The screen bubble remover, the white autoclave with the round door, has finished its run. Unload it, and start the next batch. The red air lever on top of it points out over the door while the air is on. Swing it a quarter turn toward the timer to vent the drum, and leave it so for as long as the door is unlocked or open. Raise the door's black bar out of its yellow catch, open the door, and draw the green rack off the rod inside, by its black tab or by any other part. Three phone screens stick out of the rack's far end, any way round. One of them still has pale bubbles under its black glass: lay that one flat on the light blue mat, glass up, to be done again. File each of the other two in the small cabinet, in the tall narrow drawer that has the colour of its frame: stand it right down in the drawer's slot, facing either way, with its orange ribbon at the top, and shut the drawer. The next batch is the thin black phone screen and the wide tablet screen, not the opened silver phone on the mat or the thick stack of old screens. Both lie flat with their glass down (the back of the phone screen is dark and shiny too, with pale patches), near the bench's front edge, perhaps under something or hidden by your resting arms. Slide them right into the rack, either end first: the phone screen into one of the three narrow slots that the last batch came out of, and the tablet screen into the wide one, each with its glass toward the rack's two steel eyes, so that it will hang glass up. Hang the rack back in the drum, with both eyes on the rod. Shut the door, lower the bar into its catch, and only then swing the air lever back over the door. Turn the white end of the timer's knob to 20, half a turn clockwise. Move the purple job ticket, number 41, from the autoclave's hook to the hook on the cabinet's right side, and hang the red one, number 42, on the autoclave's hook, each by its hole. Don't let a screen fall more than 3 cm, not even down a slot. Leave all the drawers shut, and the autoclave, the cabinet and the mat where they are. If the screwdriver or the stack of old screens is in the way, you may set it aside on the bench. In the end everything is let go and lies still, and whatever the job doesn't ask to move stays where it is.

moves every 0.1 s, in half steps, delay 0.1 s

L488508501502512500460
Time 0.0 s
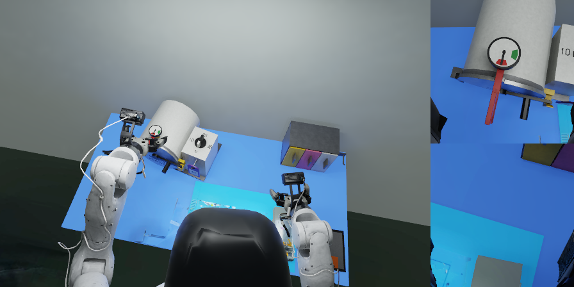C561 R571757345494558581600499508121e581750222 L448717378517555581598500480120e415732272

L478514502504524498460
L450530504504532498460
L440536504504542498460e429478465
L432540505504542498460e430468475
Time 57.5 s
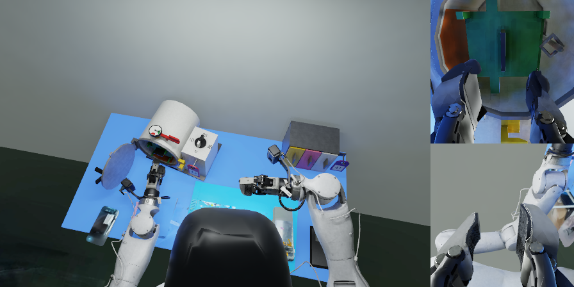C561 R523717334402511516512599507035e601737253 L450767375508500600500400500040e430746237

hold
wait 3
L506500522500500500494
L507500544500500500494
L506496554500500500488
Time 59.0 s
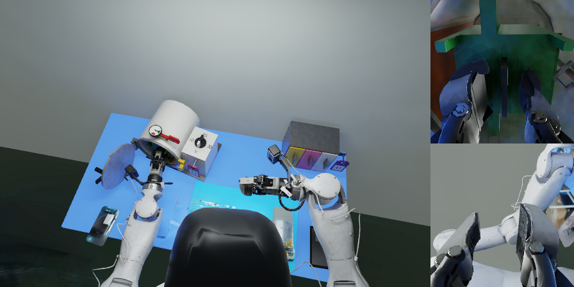C561 R523717334402511516512599507035e601737253 L451767390507500600501400500027e433745252

L502500500500500500474
L500500500500500500485
hold
hold
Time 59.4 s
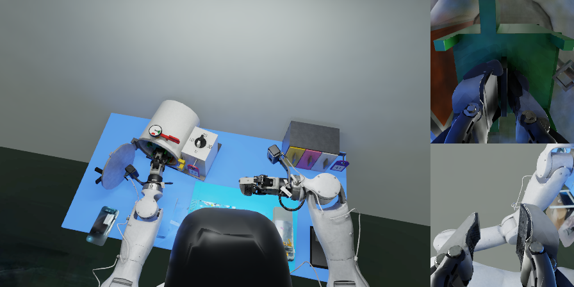C561 R523717334402511516512599507035e601737253 L451767390507500600501400500005e433745251

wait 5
L497494492
L493486486
L486488469
L481490457
L479494455
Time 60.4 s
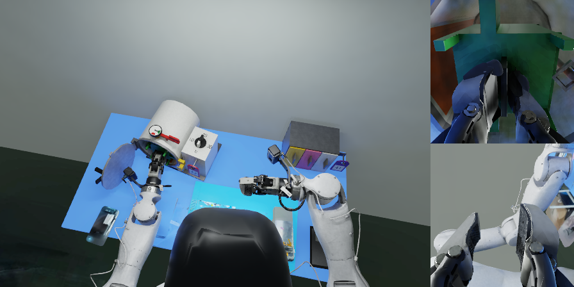C561 R523717334402511516512599507035e601737253 L450767385507501600501400501005e431746247

L479492459
L488492477
L495492492
L498492502
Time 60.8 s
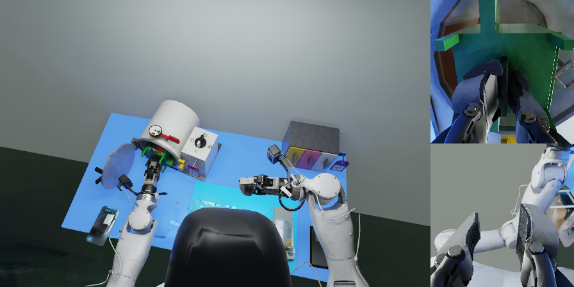C561 R523717334402511516512599507035e601737253 L447767379507501600501400501005e429746240

L498492502
L498492502
L498492502
L498492502
L498492502
L500492502
L500492502
L500494502
L500496500
L498496500
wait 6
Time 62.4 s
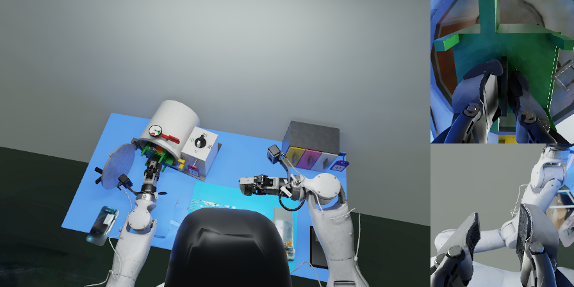C561 R523717334402511516512599507035e601737253 L447766379507500600501400500005e428746239

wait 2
R484500501 L490500477
R468500502 L481500455
R450500500 L474502440
R444498500 L473502436
R452498498e489500515 L473502434
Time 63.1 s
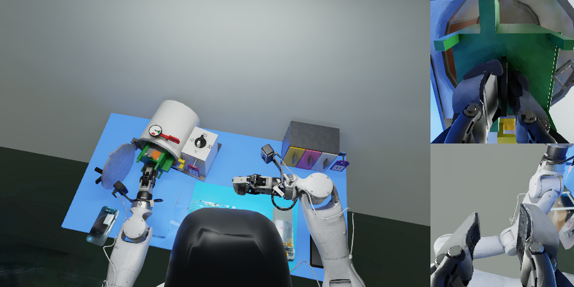C561 R517718335402511517512599507035e599738254 L443765370507500600500400500005e426745231

R464496499e493498513 L473502432500500498496
R482498499 L475502428
R492498499 L476504424
L480502419e499476426
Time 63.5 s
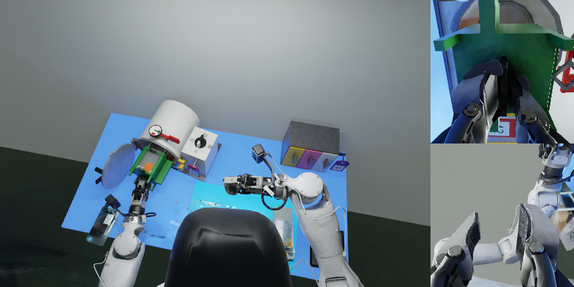C561 R511717335402511516512599507035e597738256 L438765356507499600499400499005e422742218

L482500417500502502496e500472424
L512472413502516506496
L542448411503532510496
L566424421508538503496
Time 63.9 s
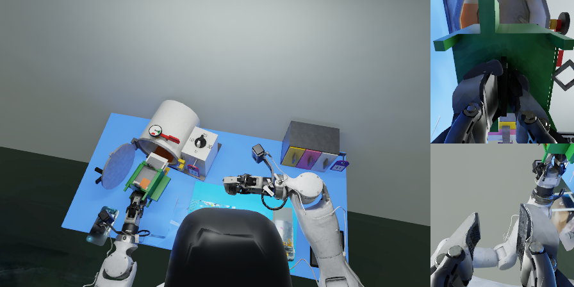C561 R511717335402511516512599507035e597738256 L438761340516498599502400498005e419735204

L575418432510538497496
L587416450509540491496
L589414461509540489496
L588420475505536490496e482494507
